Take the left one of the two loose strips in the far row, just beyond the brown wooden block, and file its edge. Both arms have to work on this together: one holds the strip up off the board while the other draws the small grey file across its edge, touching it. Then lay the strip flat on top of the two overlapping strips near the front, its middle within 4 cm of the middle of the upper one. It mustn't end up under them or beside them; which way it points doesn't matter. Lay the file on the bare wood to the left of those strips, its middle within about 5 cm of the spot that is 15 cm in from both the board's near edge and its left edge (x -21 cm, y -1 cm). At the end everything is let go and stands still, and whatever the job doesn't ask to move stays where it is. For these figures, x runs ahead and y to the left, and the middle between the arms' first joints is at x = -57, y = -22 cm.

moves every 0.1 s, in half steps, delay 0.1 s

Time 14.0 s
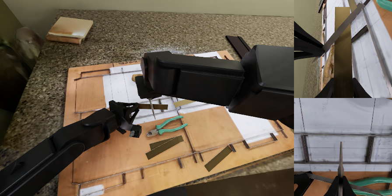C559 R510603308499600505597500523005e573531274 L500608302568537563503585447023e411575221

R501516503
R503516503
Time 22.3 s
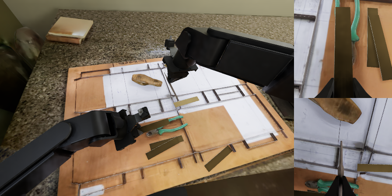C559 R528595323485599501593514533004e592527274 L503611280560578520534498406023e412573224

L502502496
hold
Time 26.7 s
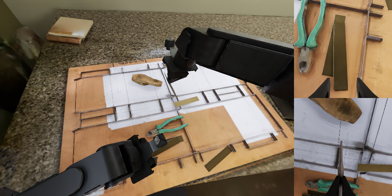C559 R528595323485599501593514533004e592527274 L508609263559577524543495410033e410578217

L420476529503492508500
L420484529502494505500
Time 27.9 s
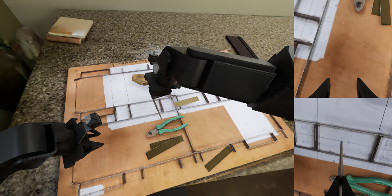C559 R510600304478598496592522533004e587535275 L468605271551583524548497412033e397560199

R440512442495494507497 L409482530502490505500
R443516441494496508497e475548502 L406482531502490505500
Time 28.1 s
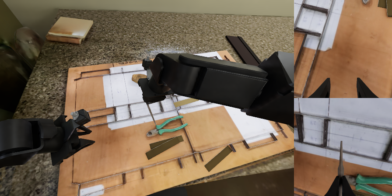C559 R504601300477597496591524534004e584538276 L461604273550583525548497412033e396558197

R445518440494496508497e475554502 L408482528500490504500
R444522443494496508497 L405482529499488506500
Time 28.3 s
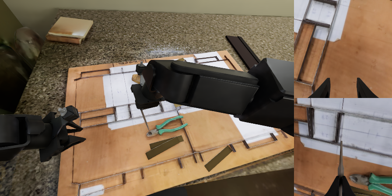C559 R498603293474596493590527534004e581543276 L453603275548584524549497413033e396556196

R440518446494494508497 L406482527501488507500e497492488
R441516451494496508497 L408480528502488505500e498494490
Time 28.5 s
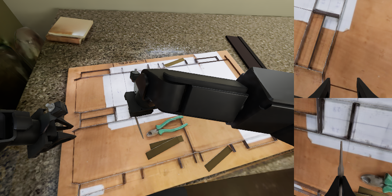C559 R494604289472596492589529535004e578546276 L447602277546585525550499413033e395556195

R442524453494498508497 L409482524501488503500
R439528454494496508497 L407490519498490504500
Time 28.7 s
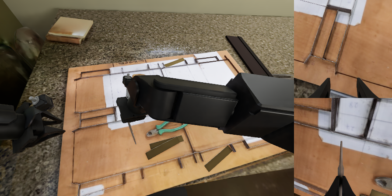C559 R487607284469595490587532536004e573550275 L438601279545586526551499414033e395556195

R440530457492496508497 L408484521500490504500
R440530461492498508497e455554487 L435484520501490503500
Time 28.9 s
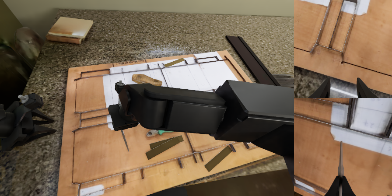C559 R481609278467594488585535538004e569554274 L431600280543586527553500415033e395555195

R445532472492502508497e459554484 L467490510500492500500
R450534474492502508497 L488494503
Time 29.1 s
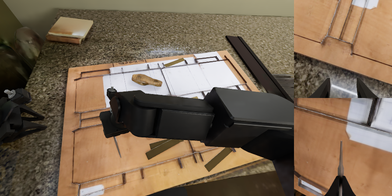C559 R477611276465593486585537538004e566557273 L429599281543586527554499416033e395555195

R471520487496502505497 L493494501
R483524499 L493494501
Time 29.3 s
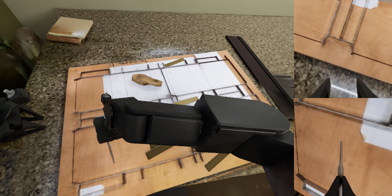C559 R473614273464592484584540538004e563560272 L429599281543586527554499416033e395555195

R489532506 L491494501
R489538500 L493494501
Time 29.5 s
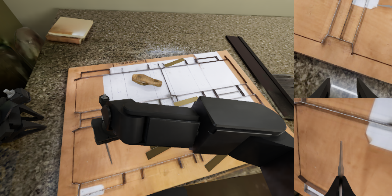C559 R472615273463591484584541537004e562562272 L429599281543586527554500416033e395555195

R490530498 L493496501
R494526504 L494498499
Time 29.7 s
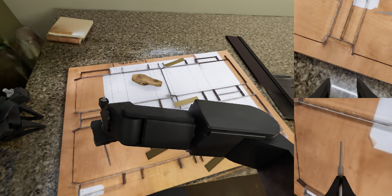C559 R470618272462591484583541537004e561564271 L429599281543586527554500416033e395554196

R498524506 L496498498
R501526507 L496498498
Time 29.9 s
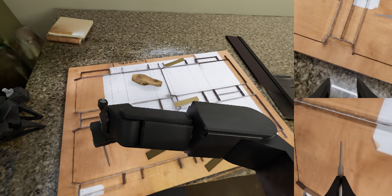C559 R470619272462591484583541537004e561564271 L428599281543586527555500416033e395554195

R499526506
R499526506
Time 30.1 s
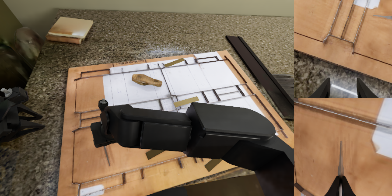C559 R470621272462591484583541537004e560566271 L428599281543586528555500416033e395554195

R499524506
R499518506
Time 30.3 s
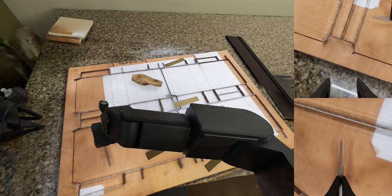C559 R470622272462591484584541537004e560566270 L428599281543586528555500416033e395554195

R500512504
R500510504
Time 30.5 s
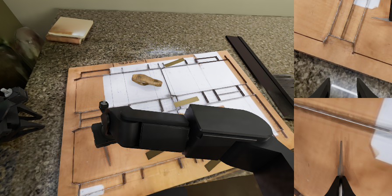C559 R470623272462591484584541536004e560566270 L428599281543586528555500416033e395554195

R500510504
R500510504
R500510504
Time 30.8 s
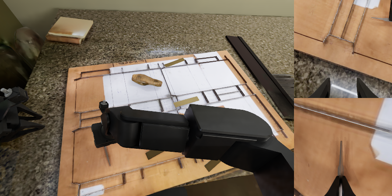C559 R470623273462591484584541537004e560567270 L428599281543586528555500416033e395554195

R501506503
R501504503
